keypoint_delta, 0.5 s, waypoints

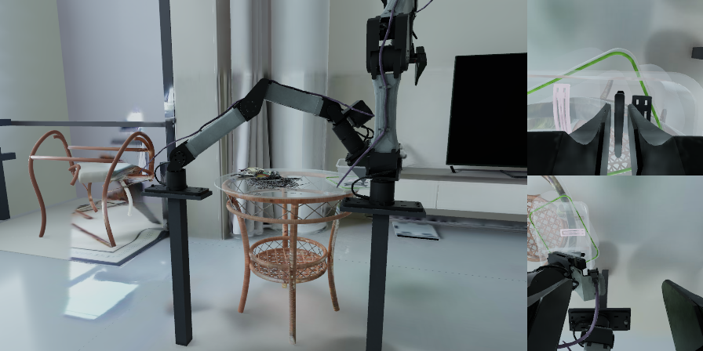R 432 -91 1147, 21 81 55, 95 -4 -30, 87. L 331 213 1140, 61 79 -3, -26 17 -95, 16. Camera 252, 0 18 98, 100 0 0

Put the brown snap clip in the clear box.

R500500500500500500500500500 L486419512528478507524477498
